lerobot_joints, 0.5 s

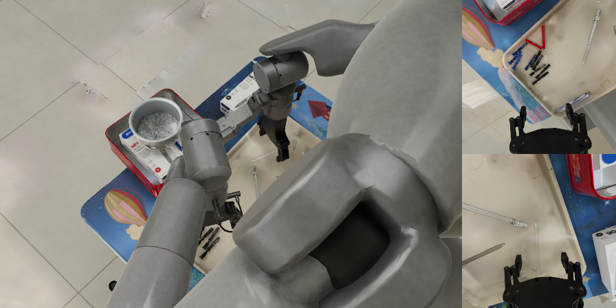R joints 19 24 -59 -80 -22 60 49, 300 -125 37, 0 -1 -100, 95 -33 0, 70. L joints -20 41 65 -111 -110 61 73, 229 135 138, 0 0 -100, -53 -85 0, 70. Camera -33 368 1003, 34 -37 -86, -73 -68 0
{"right_j1.pos": 18.7, "right_j2.pos": 24.4, "right_j3.pos": -59.1, "right_j4.pos": -80.0, "right_j5.pos": -22.1, "right_j6.pos": 60.2, "right_j7.pos": 48.9, "right_grip.pos": 99, "left_j1.pos": -20.0, "left_j2.pos": 40.8, "left_j3.pos": 64.9, "left_j4.pos": -110.5, "left_j5.pos": -110.0, "left_j6.pos": 61.2, "left_j7.pos": 73.1, "left_grip.pos": 100}

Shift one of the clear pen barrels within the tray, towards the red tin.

{"right_j1.pos": 16.4, "right_j2.pos": 23.1, "right_j3.pos": -56.5, "right_j4.pos": -80.2, "right_j5.pos": -26.2, "right_j6.pos": 60.1, "right_j7.pos": 50.9, "right_grip.pos": 100, "left_j1.pos": -20.0, "left_j2.pos": 40.8, "left_j3.pos": 64.9, "left_j4.pos": -110.5, "left_j5.pos": -110.0, "left_j6.pos": 61.2, "left_j7.pos": 73.1, "left_grip.pos": 100}
